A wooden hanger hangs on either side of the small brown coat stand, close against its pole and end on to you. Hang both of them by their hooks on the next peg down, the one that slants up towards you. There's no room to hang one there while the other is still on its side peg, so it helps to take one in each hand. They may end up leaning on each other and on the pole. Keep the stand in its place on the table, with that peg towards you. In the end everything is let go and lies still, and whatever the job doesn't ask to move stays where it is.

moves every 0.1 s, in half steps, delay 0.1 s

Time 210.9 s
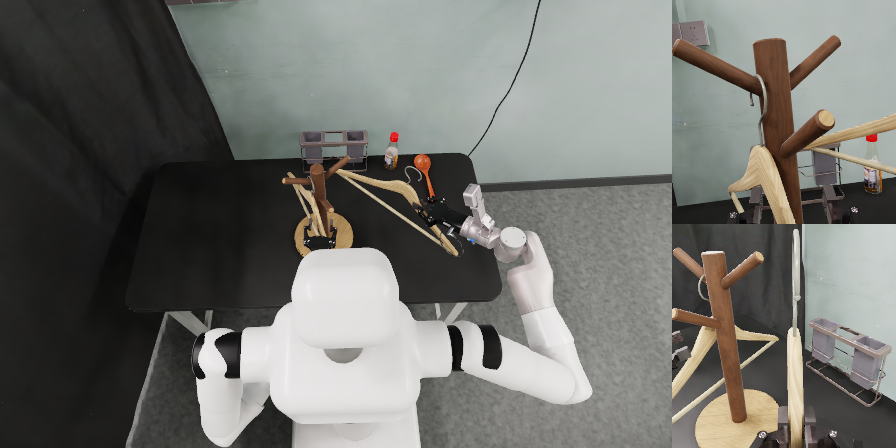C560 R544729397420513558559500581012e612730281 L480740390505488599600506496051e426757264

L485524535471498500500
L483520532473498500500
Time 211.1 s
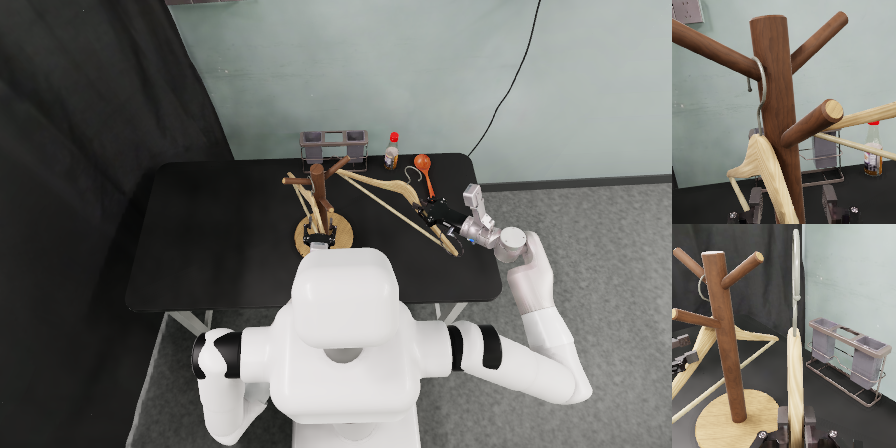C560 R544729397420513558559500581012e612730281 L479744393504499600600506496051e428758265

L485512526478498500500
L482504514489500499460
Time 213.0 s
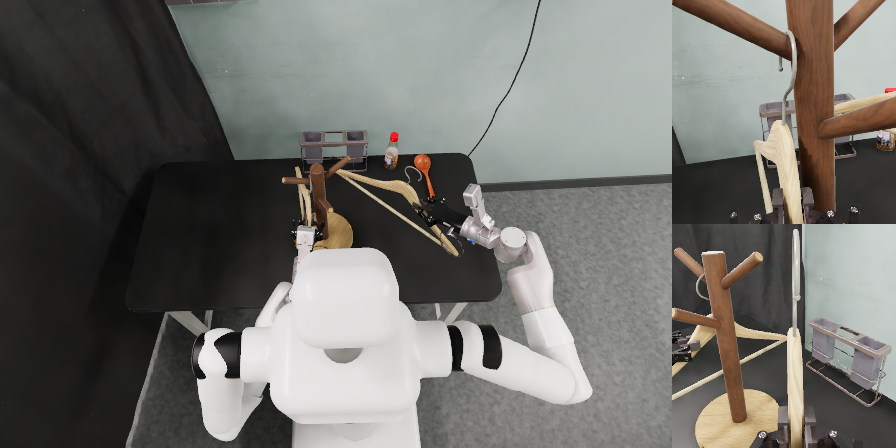C560 R544729397420513558559500581012e612730281 L471745396505508600600506494015e423757266

L455452501521518492490
L436454498525522494489
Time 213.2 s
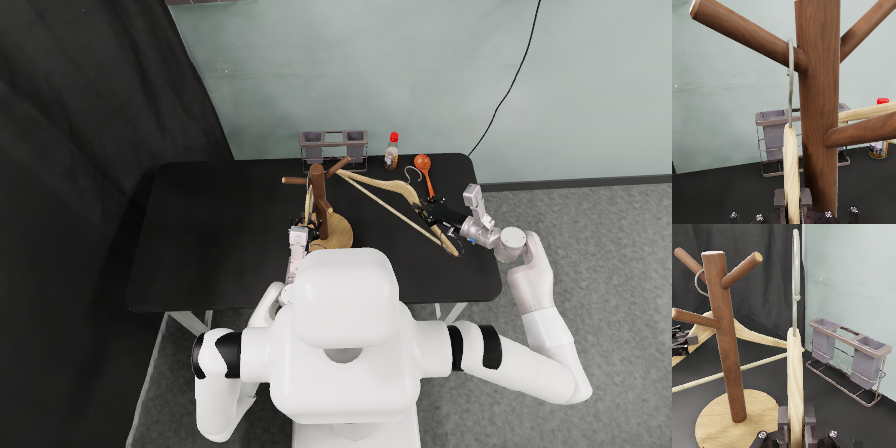C560 R544729397420513558559500581012e612730281 L467740397513501599599503487012e417755265

L431454496526524492489
R510506485500496500490 L426454489522514495489
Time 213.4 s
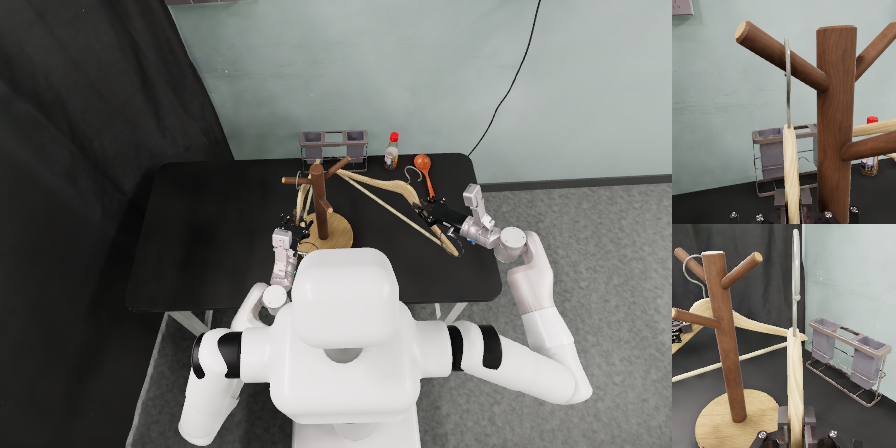C560 R544729397420513558559500581012e613730281 L461736396522491597598500478012e409751262

R520512467500492500490 L426454483517506497490
R541524446500488500490 L428460470512506497490
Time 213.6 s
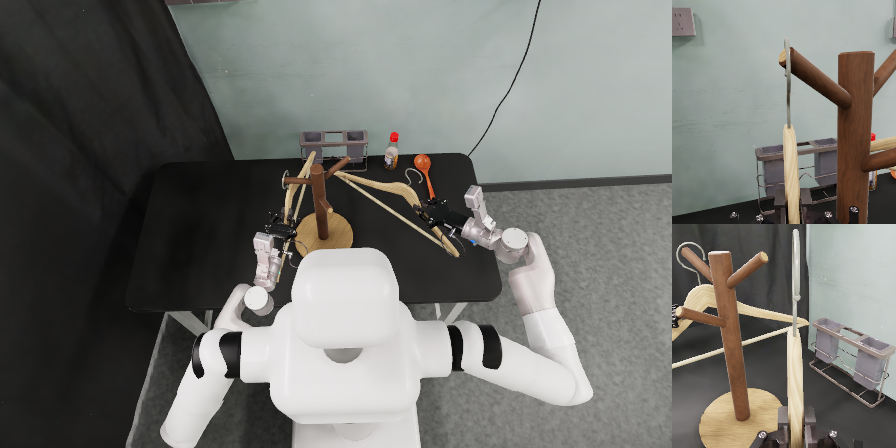C560 R546730393417512555556500583012e612730278 L453732395524486596597499476012e402746259

R551532429500484500490 L425466458510510498490
R556542420498480499490 L425490440506516501490
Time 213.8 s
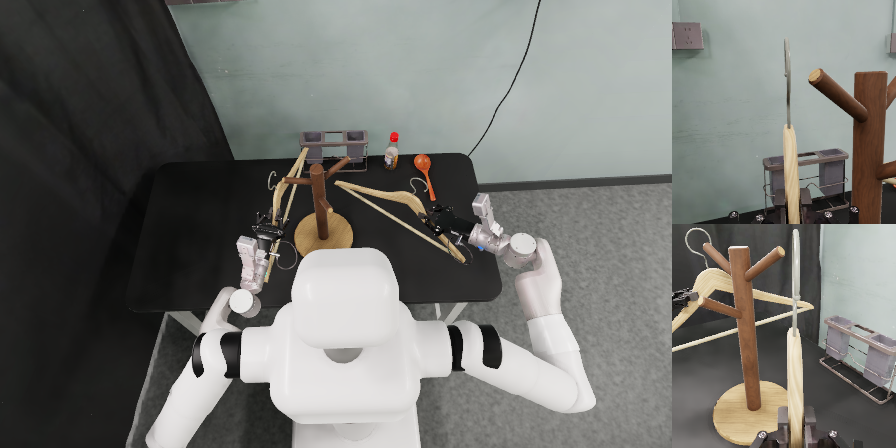C560 R550732386414512549549499587012e612729274 L446729391527482595596498472012e397740254

R551544416498478499490 L426506427503520504490
R492538447497474496490 L424520422500520504490
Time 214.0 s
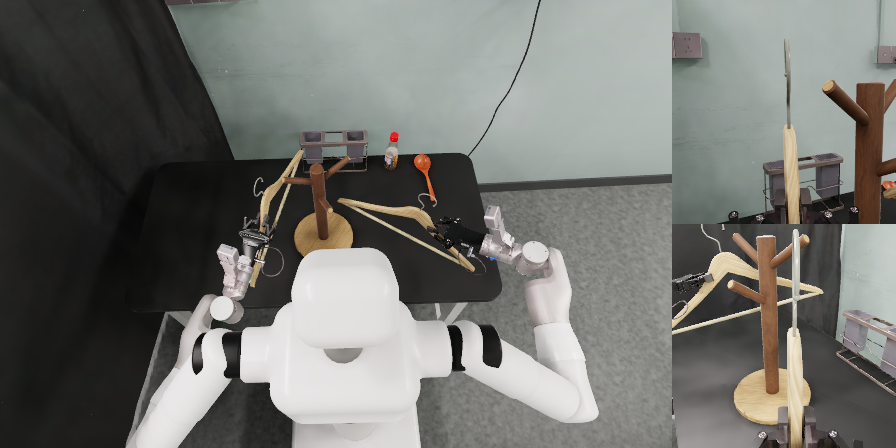C560 R555736377410512541541499591012e612728271 L439728384534480592594498465012e392730248

R433530482495470496490e538460551 L423522419500520504490
R397518502496466494490e545452586 L423522424498518504490
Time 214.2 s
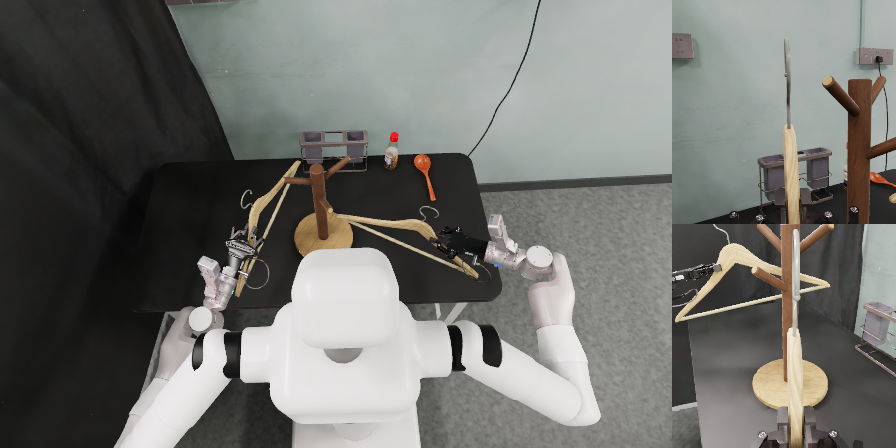C560 R549739375406513532532500595012e614725275 L431730375541479589590499457012e390721242

R393518511497470492490 L426520427498518504490e489426468
R390512516499472493490 L443516444498514504490e493450481
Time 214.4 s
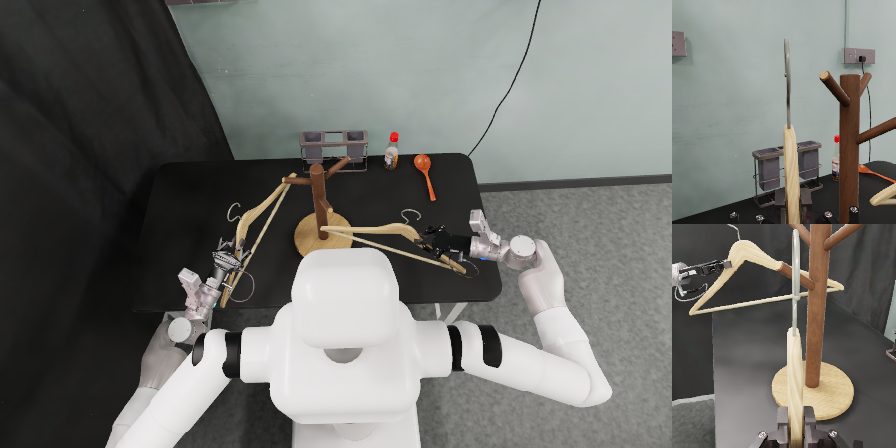C560 R538741375404517521522500598012e617723284 L424732368547480586587499451012e389714239

R389510518501472494490 L457514460498510504490
R391502523503470495490 L479504479501506503490
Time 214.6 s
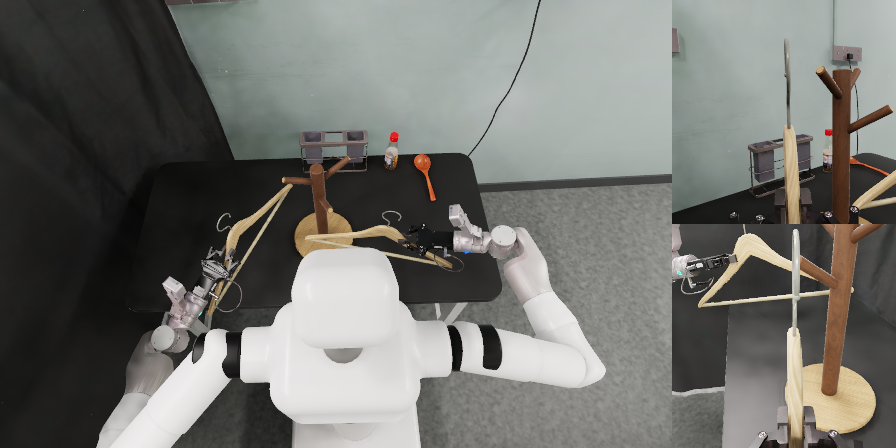C560 R528744377403520512512501599012e615726294 L420733364551481584585499448012e389710237

R391498523503470495490e453544613 L492500494
R396496528503470495490e448526617 L503494499e512512494
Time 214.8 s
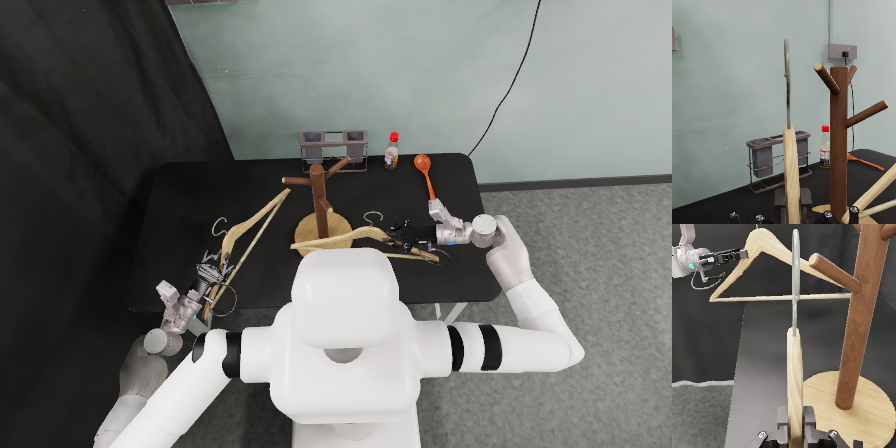C560 R515744379403523499499500600012e609732307 L418734363552482584585499447012e389710237

R401500526503470490490 L504494500e514516493
R420496524502476492490 L503492499
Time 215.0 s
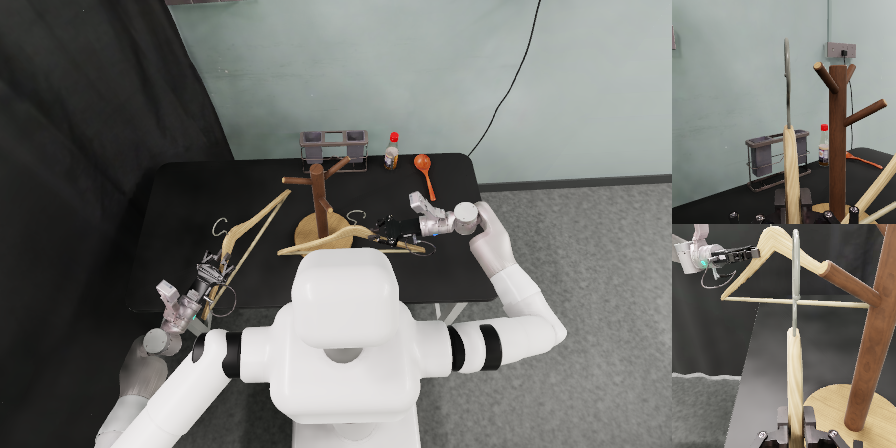C560 R508745381404526491491500600012e605733315 L418734363552482584585499448012e390710236

R439492517502482496490 L504494500
R470498512501492498490e487486540 L503498499
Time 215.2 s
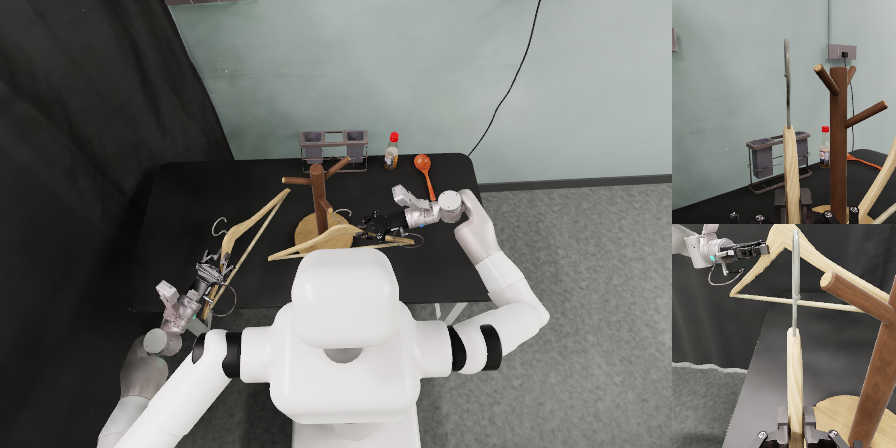C560 R501744383405527485484500599012e601734322 L418733363552482584585500447012e390711236

R487498505e503482517
R501504503
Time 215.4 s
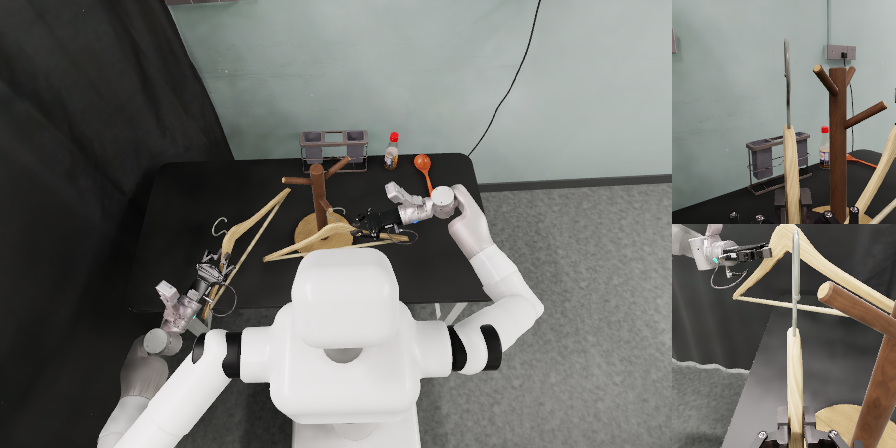C560 R500744384405527484483500599012e600733324 L418733363552481583585500447012e390711236

hold
hold
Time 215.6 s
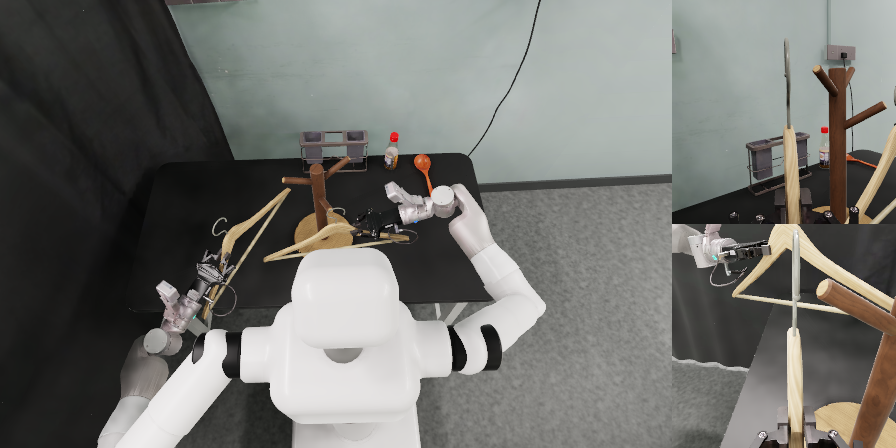C560 R500744383405527484483500599012e600733325 L418733363552481583585500447012e390711236

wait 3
R489510508
R477520516498502499490
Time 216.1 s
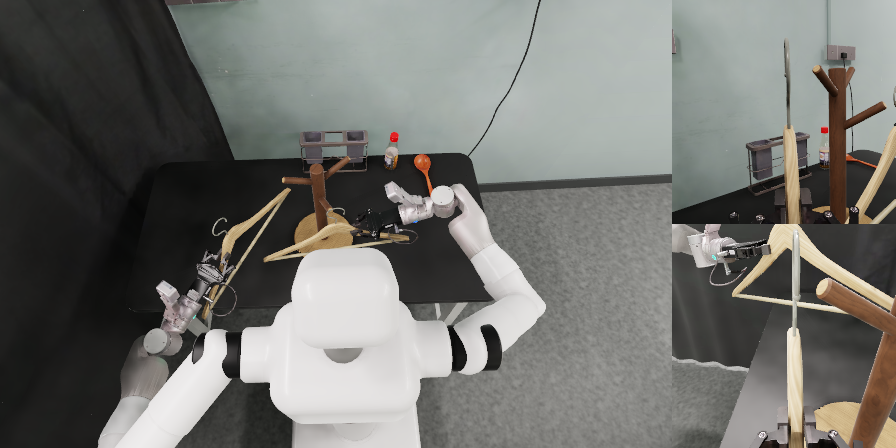C560 R499746385405528484484500599012e599733325 L418733363552481583585500447012e390711236

R472530531496502500490
R473536543e472494540
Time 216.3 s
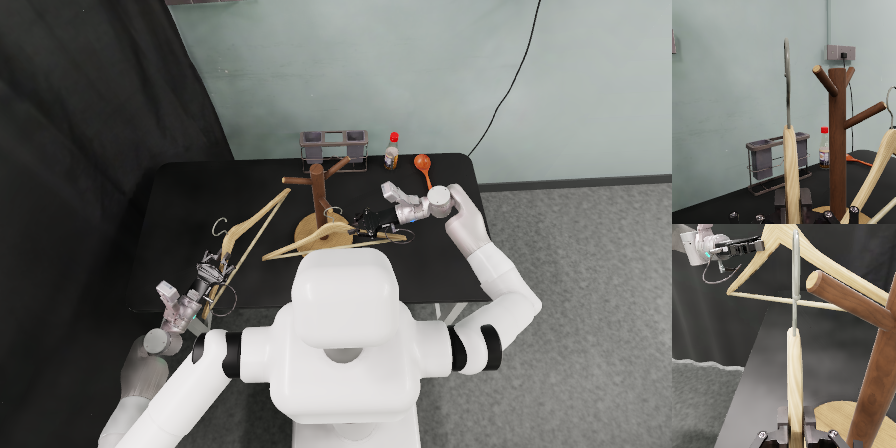C560 R497748387405527485484501599012e597733328 L418733363552481583585500447012e390711236

R477538549496500500490e469486547
R479540550495500497490
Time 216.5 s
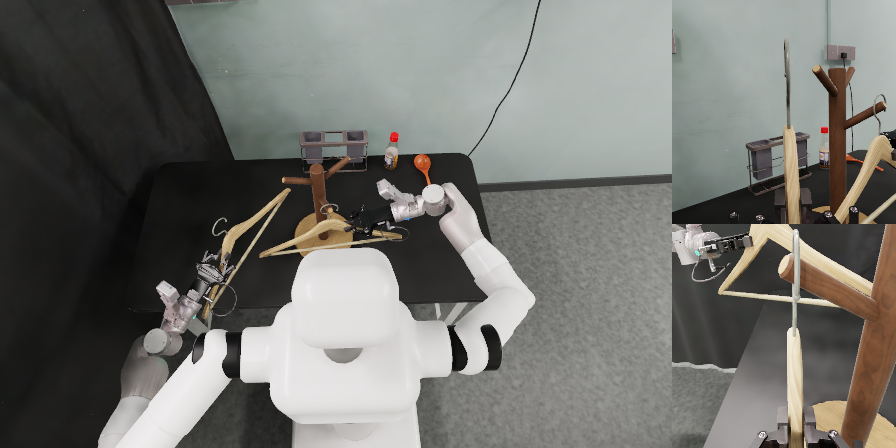C560 R495752392405527485485502599012e594733332 L418733363552481583585500447012e390711236

R478538545
R478538542496500500490
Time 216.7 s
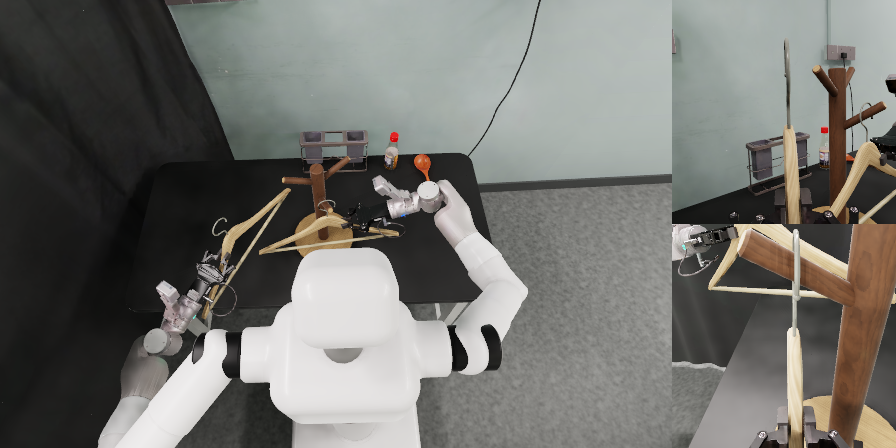C560 R492757398405527484485504599012e588733336 L418733363552481583585500447012e390711236

R484532530e471488533
R489526519e483484525
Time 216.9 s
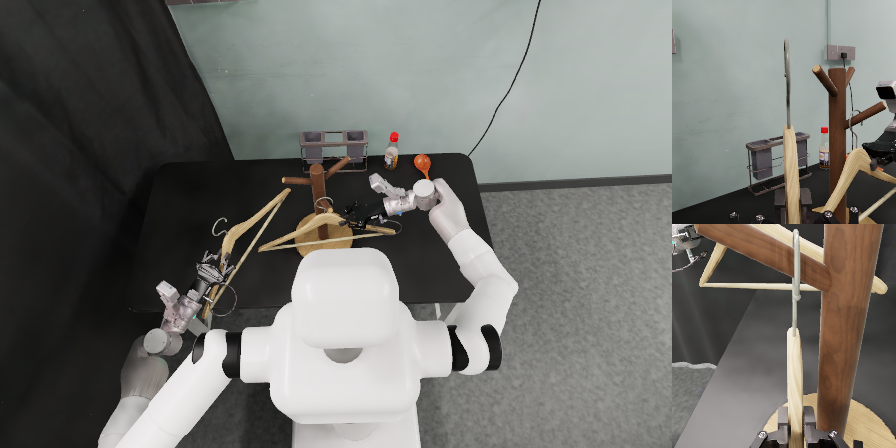C560 R491759400405526484485506599012e586732339 L418733363552481583585500447012e390711236

R497516510
R496506503
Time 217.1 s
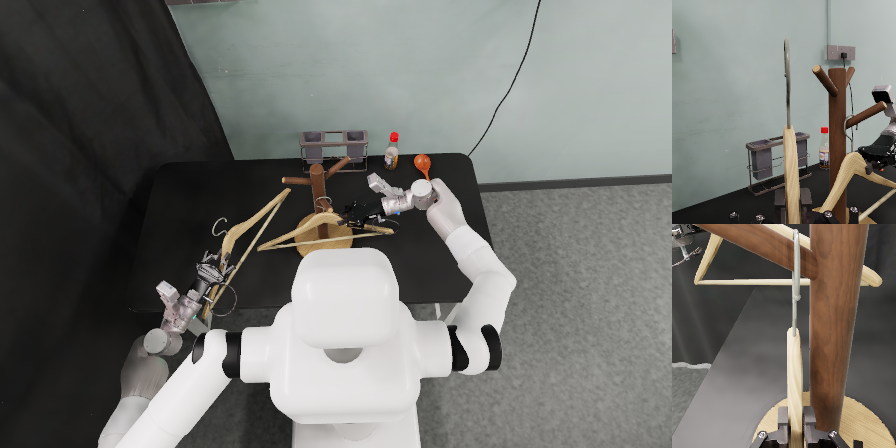C560 R491761402405527484485506599012e586731340 L418733363552481583585500447012e390711236

hold
R497498496
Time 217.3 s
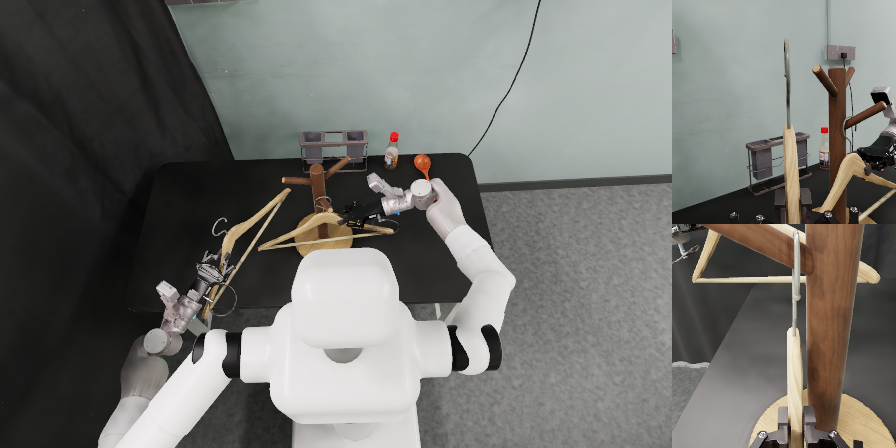C560 R491761402405527484485506599012e585731340 L418733363552481583585500447012e390711236

hold
hold
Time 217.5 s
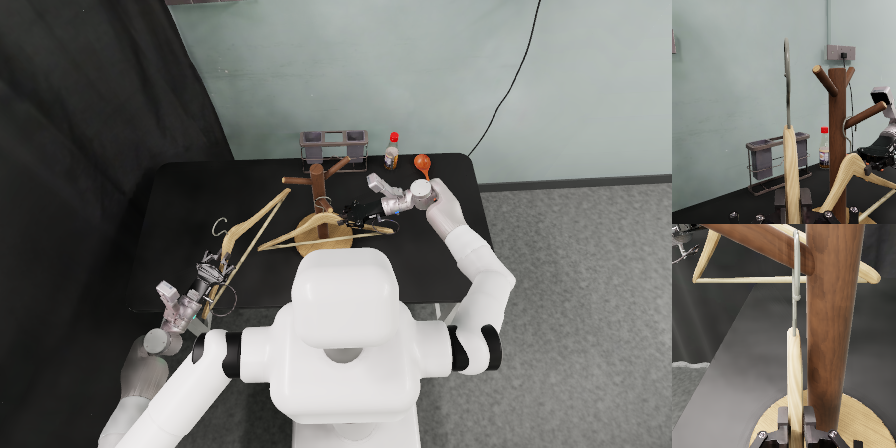C560 R490761401405527484485506599012e585731340 L418733363552481583585500447012e390711236

hold
hold
R500500500500500500519 L497504479504506497490
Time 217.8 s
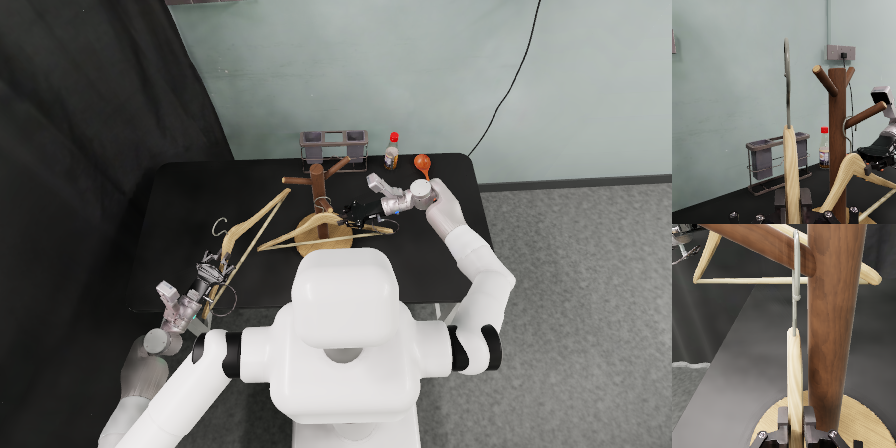C560 R490761401405527484485505599013e585731340 L419733362553480583584500446012e390711236

R500500500500500500519 L497510456507512495490
R513488502500502500516 L490520424505520494490
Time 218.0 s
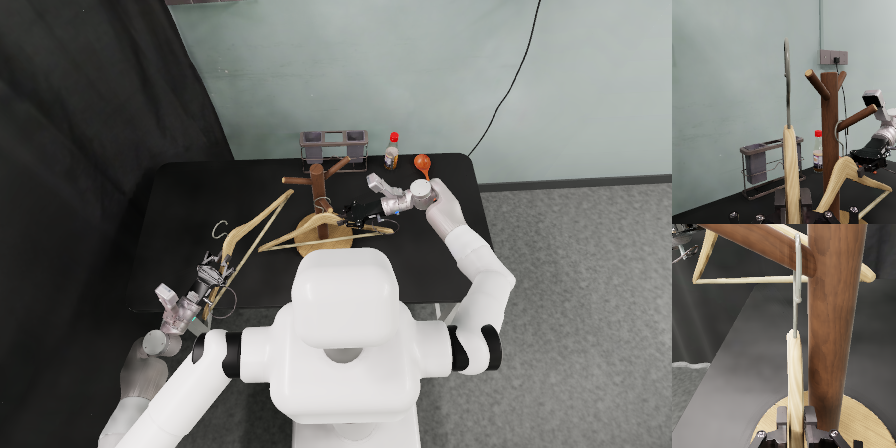C560 R490761401405527484485506599026e586731340 L419733358556478580582500443012e391711236

R526474506 L493524399503528493490
R548460510500508500500e546466491 L528526427498530499490e502494496
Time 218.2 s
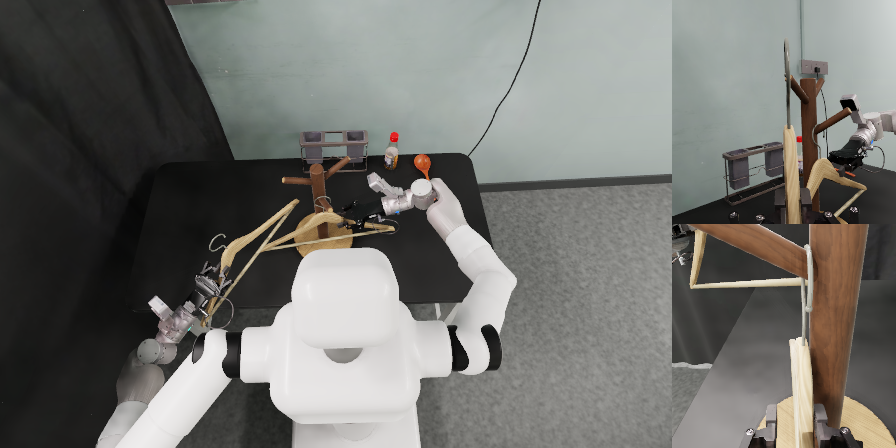C560 R492759401405527484485506599029e588730340 L419735348564474572575499434012e391709235

R559454511500510500500e559460484 L566524463496532505490e491504509
R585464503501516498500 L596510508496530505490
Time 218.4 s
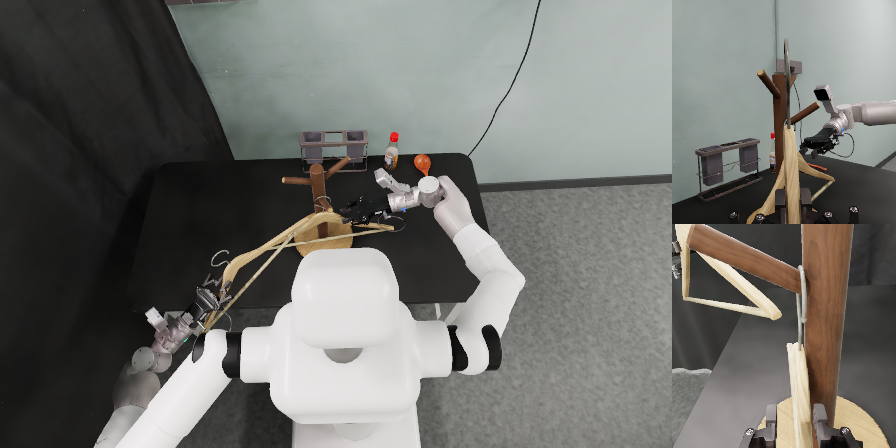C560 R498754403404526488489506599029e593727338 L425738343572477566567499426012e390709236

R598466498501524503500 L605508539496524505490
R609470494500528504500 L611502551497522505490
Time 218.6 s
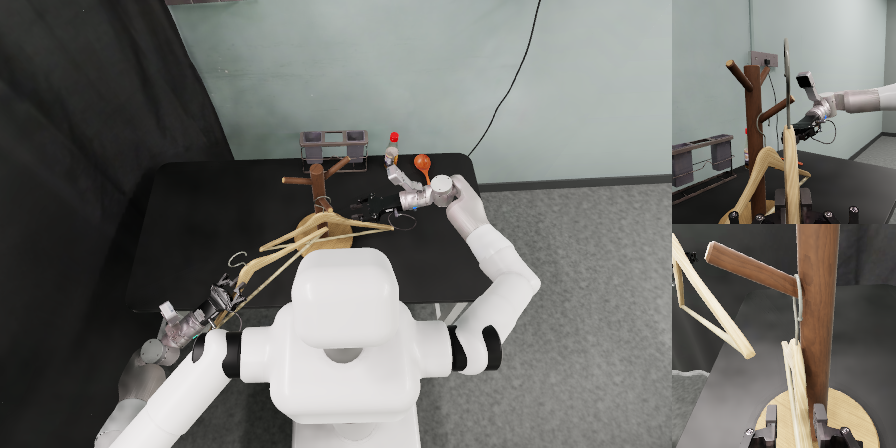C560 R508749403403525496497506600029e601724332 L436740347577480560561499421012e387711240

R605472493500526504500 L611502551497522505490
R580478494501518503500 L608500552497522505490
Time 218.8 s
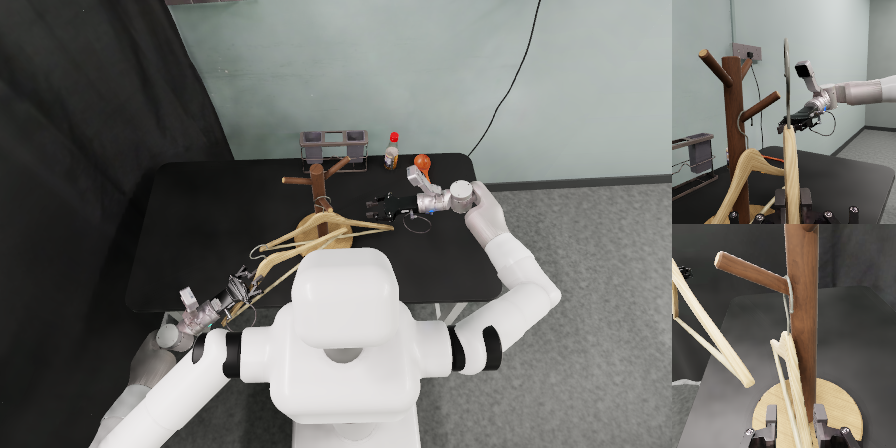C560 R518746402403522505506506600029e608721325 L447741352582483555555499417012e383715247

R559484497499514502500 L608502552497522505490
R528492498500508500500 L605502559497524510490
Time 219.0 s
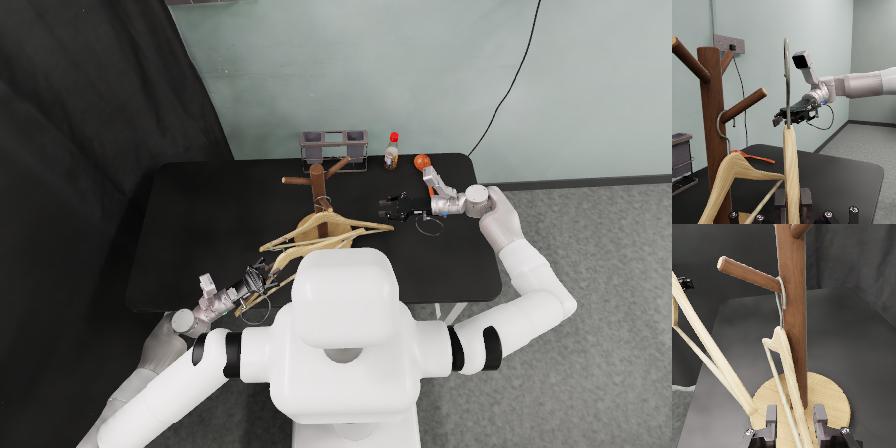C560 R525744402403522510512506599029e612719320 L460742359587487547547498412012e379720258

R512500499 L600502565497526512490
R502502501 L580500578498524514490
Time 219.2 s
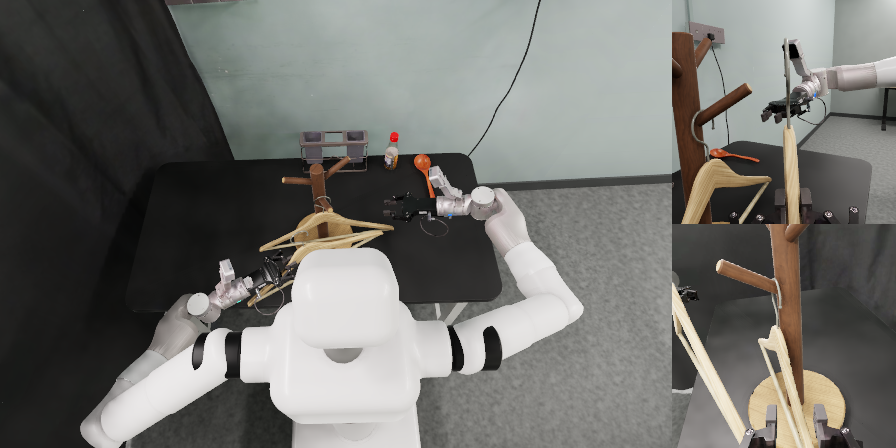C560 R525744401403522510512506599029e613718319 L468743363591491541541497409012e378724267

R504502502 L567500587499524517490
R504502502e503488504 L547494578502520514490
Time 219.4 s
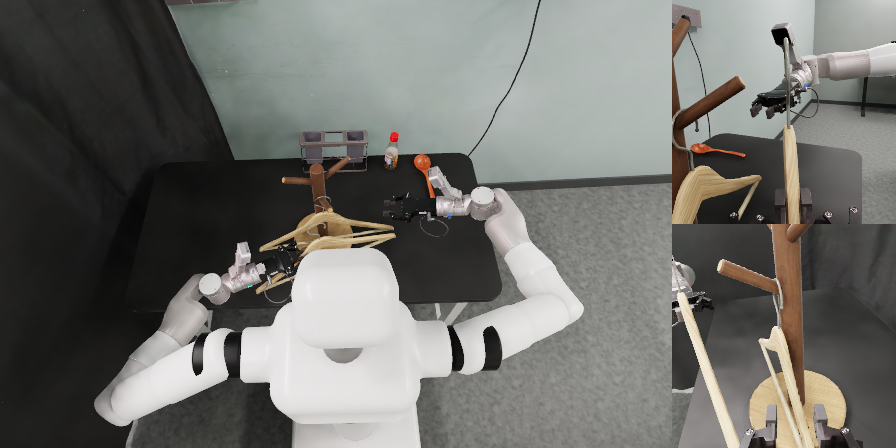C560 R525744402403522511512506599029e613718319 L475745371595498533533497405012e379731278

Re505486504 L535490566502514510490
L516494536500506504490
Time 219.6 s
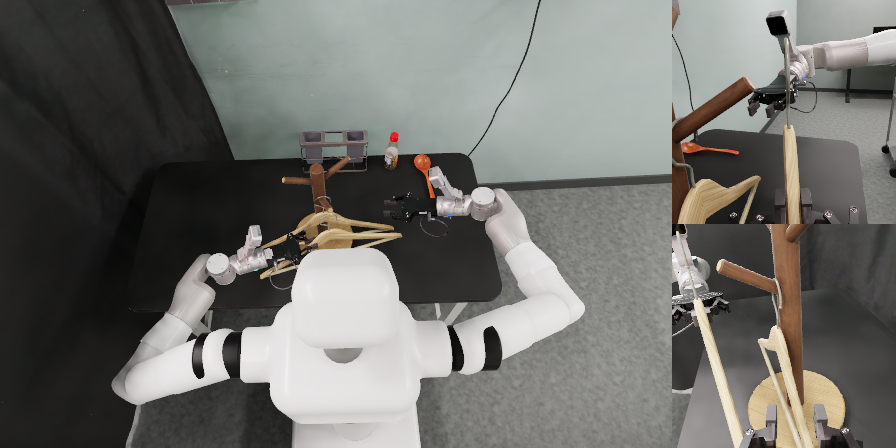C560 R526744401403522511512506599029e613717319 L479744377596502527527499404012e381735286

L504494515
hold
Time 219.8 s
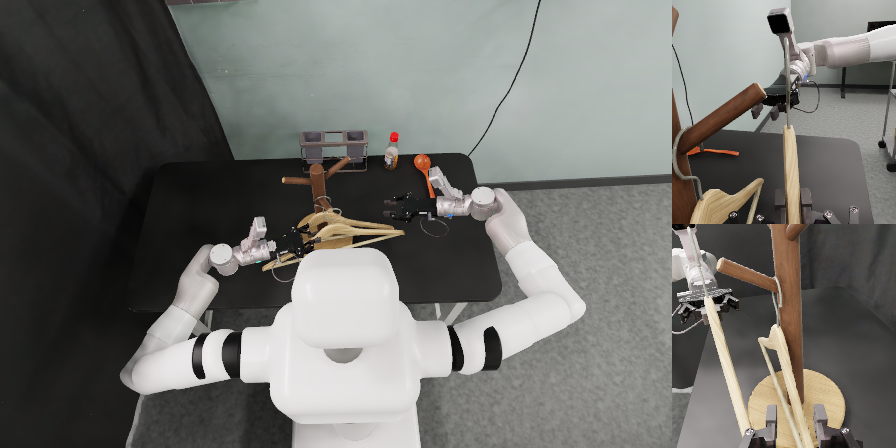C560 R526744402403522511512505599029e613717320 L479743379596502527527499404012e382736288

hold
hold
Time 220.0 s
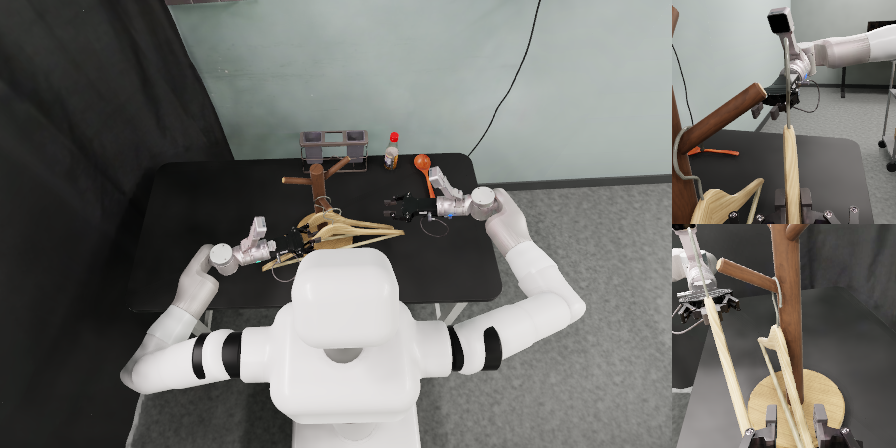C560 R526744402403522511512506599029e613717320 L479744379596502527527499404012e382736288

hold
hold
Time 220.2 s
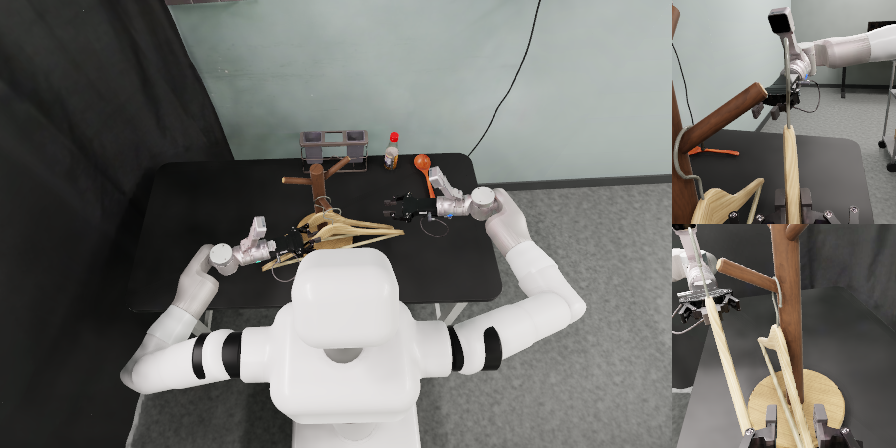C560 R526744402403522511512506599029e613717320 L479744379596502527527499404012e382736288

hold
L497508512500508500490
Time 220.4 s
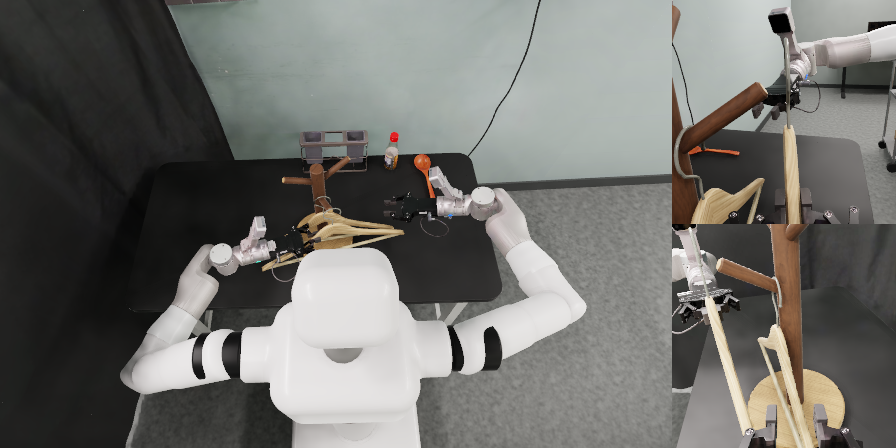C560 R526744402403522511512506599029e613717320 L479744379596502527527499404012e383737289

L492516525502518501490
L484526543494512499490
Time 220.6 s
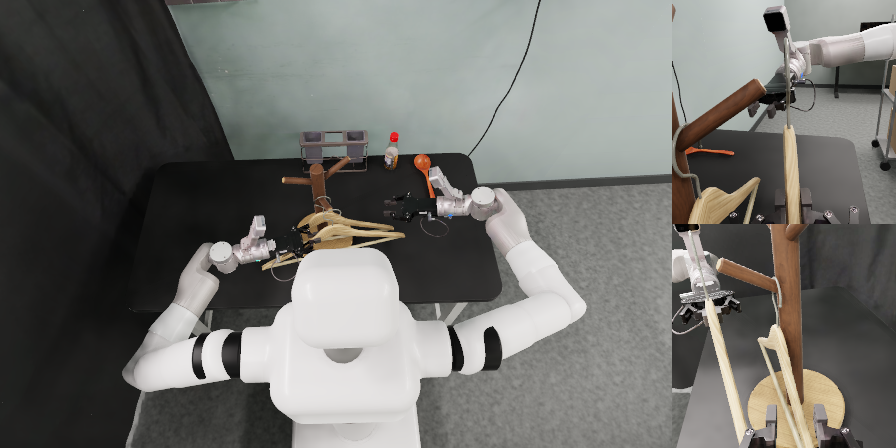C560 R526744402403522511512506599029e613717320 L479746380598502520520499402012e384738293

L480534550487502498490
L480540546484500497490
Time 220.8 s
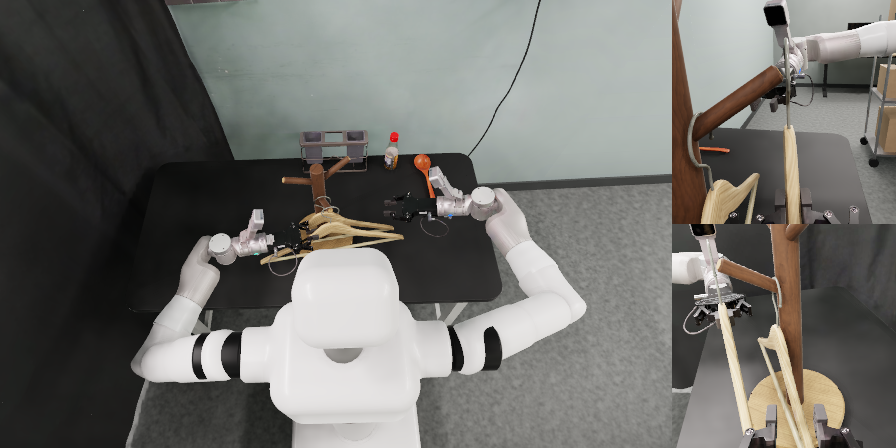C560 R526744402403522511512506599029e613717320 L476750386598502518518493402012e387740298

L482540542487500496490
L486534533492498498490
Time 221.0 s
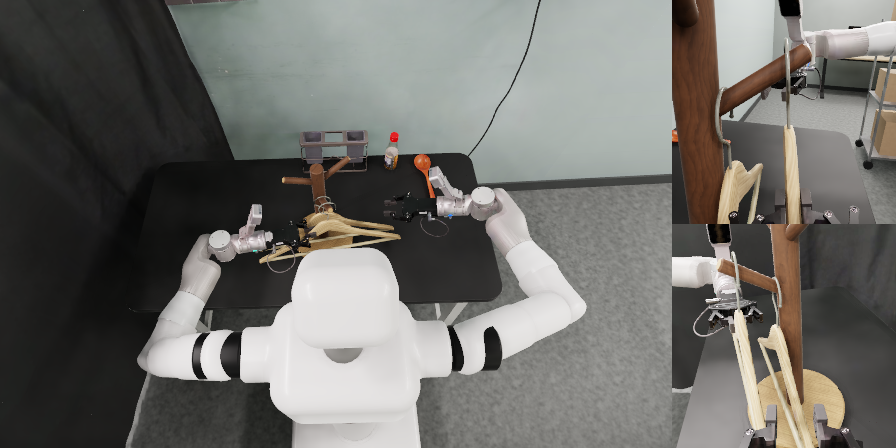C560 R526744402403522511512506599029e613717320 L475753389598502518518489402012e389741300

L491526523e501496521
L496514509e496492513
